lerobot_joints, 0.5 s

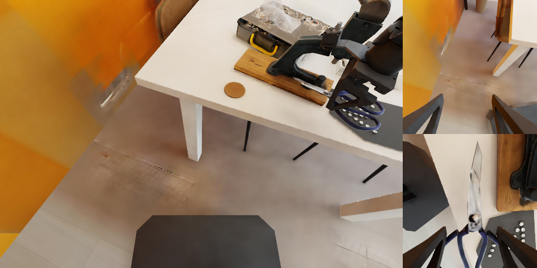R joints -77 65 83 -113 -84 5 80, 482 -273 91, 7 12 -99, 79 -61 -2, 66. L joints -31 -57 54 123 77 -3 -72, 410 450 179, 73 -13 -67, -17 -99 1, 64. Torso joints 140. Base. Camera 218 23 383, 50 0 -87, 0 -100 0
{"right_j1.pos": -76.6, "right_j2.pos": 65.3, "right_j3.pos": 82.7, "right_j4.pos": -112.8, "right_j5.pos": -83.8, "right_j6.pos": 5.4, "right_j7.pos": 79.7, "right_grip.pos": 66, "left_j1.pos": -31.1, "left_j2.pos": -57.4, "left_j3.pos": 54.1, "left_j4.pos": 123.2, "left_j5.pos": 76.6, "left_j6.pos": -2.7, "left_j7.pos": -71.7, "left_grip.pos": 64, "t1.pos": 140.0, "forward.pos": 0.0, "left.pos": 0.0, "turn_left.pos": 0.0}

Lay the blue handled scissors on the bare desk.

{"right_j1.pos": -80.7, "right_j2.pos": 53.0, "right_j3.pos": 88.4, "right_j4.pos": -112.5, "right_j5.pos": -83.8, "right_j6.pos": -6.9, "right_j7.pos": 78.3, "right_grip.pos": 56, "left_j1.pos": -31.1, "left_j2.pos": -57.4, "left_j3.pos": 54.1, "left_j4.pos": 123.2, "left_j5.pos": 76.6, "left_j6.pos": -2.7, "left_j7.pos": -71.7, "left_grip.pos": 64, "t1.pos": 140.0, "forward.pos": 0.0, "left.pos": -0.1, "turn_left.pos": 0.0}
